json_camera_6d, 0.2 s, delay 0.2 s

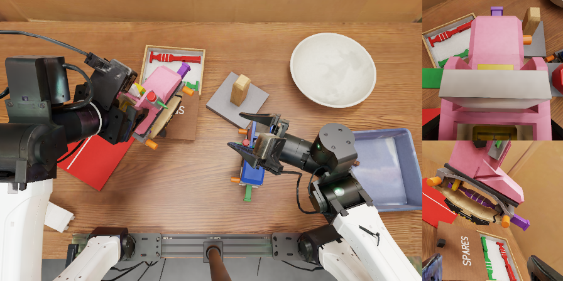R 58 -21 567, -90 -37 24, 30 -91 -28, 66. L -156 -69 527, 40 -31 87, 83 52 -20, 54. Camera 816, 1 -30 -95
{"right": {"position": [0.058, -0.021, 0.567], "rotation": [-0.320, 0.184, -0.929, 0.296, -0.912, -0.283], "gripper": 0.066}, "left": {"position": [-0.156, -0.069, 0.527], "rotation": [0.388, -0.799, -0.460, 0.832, 0.518, -0.198], "gripper": 0.054}}

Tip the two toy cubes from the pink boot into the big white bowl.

{"right": {"position": [0.033, -0.041, 0.560], "rotation": [-0.329, 0.528, -0.783, 0.164, -0.784, -0.598], "gripper": 0.066}, "left": {"position": [-0.156, -0.069, 0.527], "rotation": [0.388, -0.798, -0.461, 0.832, 0.518, -0.199], "gripper": 0.013}}
